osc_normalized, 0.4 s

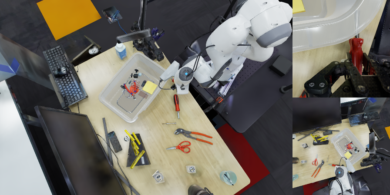R 272 -129 45, -17 -14 -98, -98 -10 18, 27. Camera 719 84 1252, -18 -22 -96, -77 64 0

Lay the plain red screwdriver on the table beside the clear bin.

[0.001, 0.000, -0.076, 0.000, 0.000, 0.000, 1.00]
